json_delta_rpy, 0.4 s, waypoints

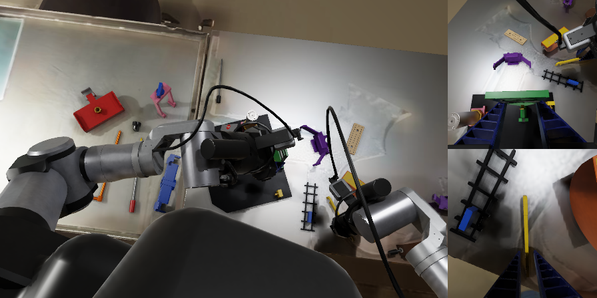R 287 -301 30, 3 2 -100, 74 -67 1, 22. L 365 -63 174, 40 -58 -71, -83 -56 -1, 44. Camera 140 -1 973, 23 9 -97, 35 -94 0

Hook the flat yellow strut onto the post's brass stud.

{"right": {"position": {"x": -0.7, "y": -0.1, "z": -15.2}, "rotation": {"roll": -0.1, "pitch": 0.1, "yaw": -0.1}, "grip": 0.20}, "left": {"position": {"x": 0.3, "y": 0.1, "z": 0.1}, "rotation": {"roll": -0.1, "pitch": 0.0, "yaw": 0.0}, "grip": 0.00}}
